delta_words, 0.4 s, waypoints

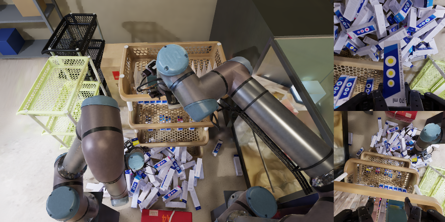R -1 579 470, -4 92 40, -98 4 -20, 63. L -193 1107 464, -15 82 56, -97 -3 -23, 43. Camera 1028, 0 83 56, 100 1 0

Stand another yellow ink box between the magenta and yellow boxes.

R right 0 close 1 L right 12 up 4 away 2 tipaway 1 cw 1 close 40
